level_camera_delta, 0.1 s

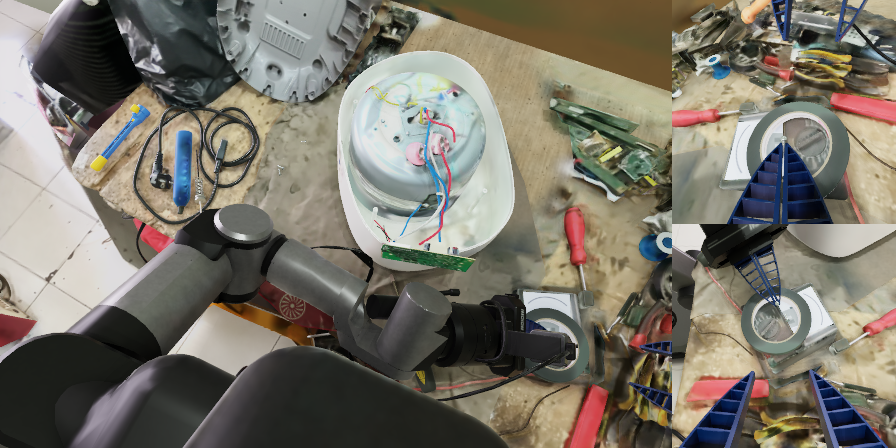R 454 636 -5, -51 82 27, 48 0 88, 54. L 338 695 45, 88 48 1, -8 16 -98, 2. Camera 769, 0 95 33, 100 0 0

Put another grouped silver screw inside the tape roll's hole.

R500500500500500500502 L511519500498500499498
